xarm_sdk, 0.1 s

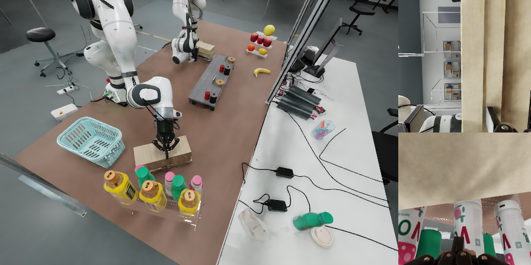R 610 -874 189, 41 -62 -67, 83 55 0, 0. L 206 243 140, 4 100 -5, -1 -5 -100, 74. Camera 857 -1146 874, -21 55 -81, 89 44 7
right.set_servo_cartesian([610.1, -873.7, 189.3, -180.0, 47.9, 123.7])
right.set_gripper_position(0)
left.set_servo_cartesian([206.2, 243.5, 140.3, -92.9, 0.4, -2.1])
left.set_gripper_position(714)

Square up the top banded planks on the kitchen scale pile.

right.set_servo_cartesian([610.1, -873.8, 189.3, -180.0, 47.9, 123.7])
left.set_servo_cartesian([208.3, 252.7, 141.2, -92.8, 0.5, -2.3])
